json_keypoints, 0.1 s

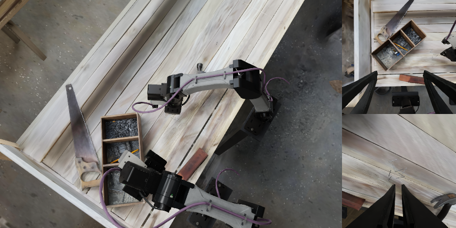R 340 -28 76, 0 2 -100, 44 -90 -2, 12. L 277 270 314, 48 -1 -88, -1 -100 0, 90. Camera 162 256 1169, 15 -22 -96, -84 -55 0
{"right": {"points": [339.3, -31.1, 195.5, 332.8, -14.3, 75.8, 346.7, -42.7, 75.2]}, "left": {"points": [219.6, 271.0, 419.8, 276.5, 215.3, 314.6, 277.6, 324.9, 314.3]}}

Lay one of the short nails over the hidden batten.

{"right": {"points": [336.3, -23.8, 186.1, 326.4, -10.3, 66.2, 341.5, -38.1, 66.0]}}
